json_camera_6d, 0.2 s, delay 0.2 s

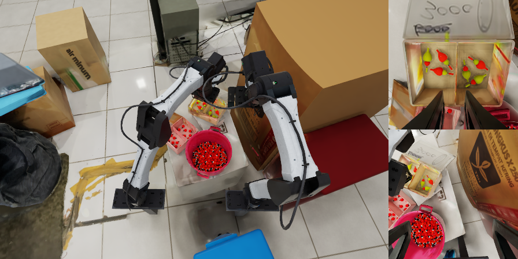R 181 -99 742, 4 0 100, 100 2 -4, 98. L 50 -127 930, 10 28 95, 88 42 -21, 26. Camera 914, -2 -47 -88
{"right": {"position": [0.181, -0.099, 0.742], "rotation": [0.021, -1.000, -0.004, 0.999, 0.021, -0.035], "gripper": 0.098}, "left": {"position": [0.050, -0.127, 0.930], "rotation": [0.457, -0.865, 0.208, 0.884, 0.415, -0.214], "gripper": 0.026}}

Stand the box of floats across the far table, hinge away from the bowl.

{"right": {"position": [0.181, -0.099, 0.742], "rotation": [0.021, -1.000, -0.004, 0.999, 0.021, -0.035], "gripper": 0.098}, "left": {"position": [0.061, -0.133, 0.939], "rotation": [0.462, -0.869, 0.176, 0.876, 0.416, -0.244], "gripper": 0.026}}
